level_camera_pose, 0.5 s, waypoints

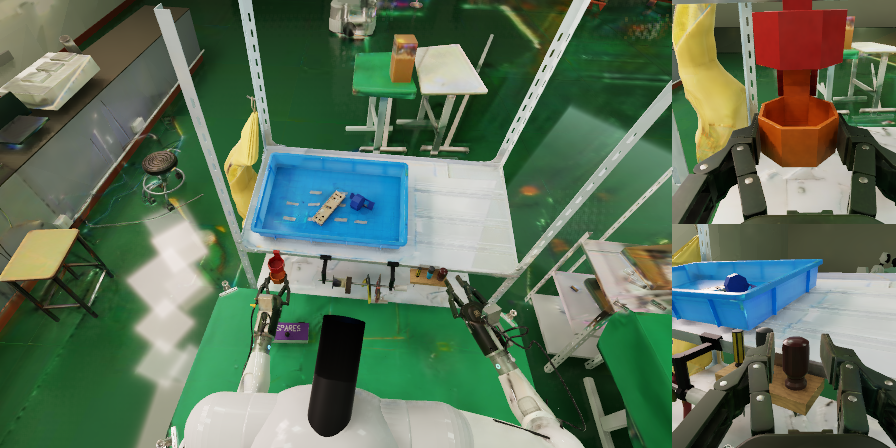R 405 957 578, -38 -14 92, 93 -4 38, 37. L -188 1122 690, 10 -3 99, 99 -3 -10, 56. Camera 1281, 2 76 65, 100 -3 0
R601739395462486592593496538037 L453781422510497599599497490056

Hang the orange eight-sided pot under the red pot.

R601739395462486592593496538038 L454783425510497599599497490015
